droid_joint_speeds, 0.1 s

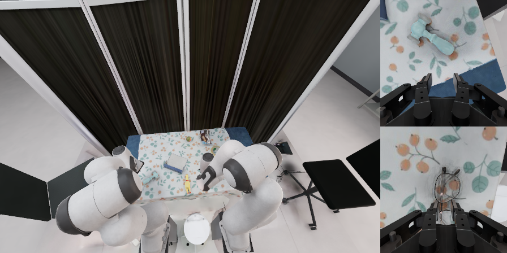R joints 15 8 11 -165 -5 172 69, 298 -91 27, -2 1 -100, -99 -12 2, 22. L joints 16 -10 11 -164 5 153 91, 319 408 116, 0 0 -100, -92 40 0, 40. Camera -95 15 1133, 64 -1 -77, -3 -100 -2

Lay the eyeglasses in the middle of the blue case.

[0.05, -0.40, 0.14, 0.28, 0.06, -0.76, 0.36, 1.00, 0.00, 0.00, 0.00, 0.00, 0.00, 0.00, 0.00, 0.53]
